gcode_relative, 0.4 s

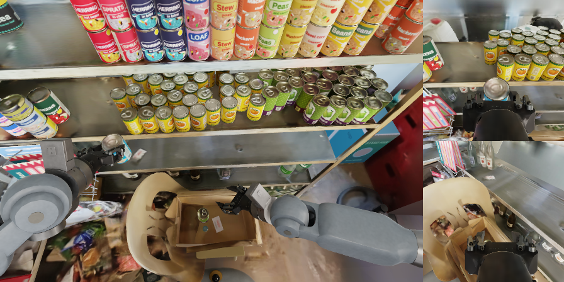R 407 -43 407, 42 51 -75, 76 -65 -2, 66. L 511 290 632, 74 -4 -67, -5 -100 0, 61. Camera 179 15 1193, 51 -3 -86, -6 -100 0

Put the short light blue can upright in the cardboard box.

T1 G91 G1 X41.5 Y-13.0 Z107.4 A-0.3 B0.5 C-12.2 S65.9
T2 G91 G1 X-26.0 Y-95.1 Z-59.0 A-0.1 B-0.2 C-11.0 S49.7
